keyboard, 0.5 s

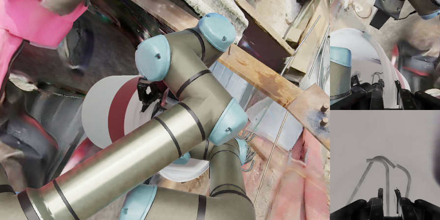R -135 1178 407, -72 69 5, -68 -69 -26, 21. L -39 862 349, -45 88 -16, -88 -41 23, 21. Camera 1242, 0 93 37, 100 0 0

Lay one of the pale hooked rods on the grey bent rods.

R> a3 f4 i1 e1 x1 L> x21
